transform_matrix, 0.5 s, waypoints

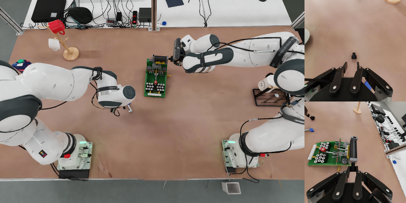R 553 -114 165, 32 47 -83, 95 -10 31, 24. L 256 289 61, 12 44 -89, 95 -32 -3, 38. Camera -88 20 1054, 35 1 -94, 0 -100 -1
right matrix: -0.065 0.946 0.316 0.553 0.878 -0.096 0.468 -0.114 0.473 0.308 -0.825 0.165; gripper: 0.024
left matrix: 0.292 0.948 0.124 0.256 0.839 -0.317 0.443 0.289 0.459 -0.025 -0.888 0.061; gripper: 0.038

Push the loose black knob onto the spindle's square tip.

right matrix: -0.065 0.946 0.317 0.553 0.879 -0.097 0.467 -0.114 0.473 0.309 -0.825 0.165; gripper: 0.000
left matrix: 0.240 0.959 0.147 0.259 0.829 -0.282 0.483 0.302 0.505 0.006 -0.863 0.057; gripper: 0.039
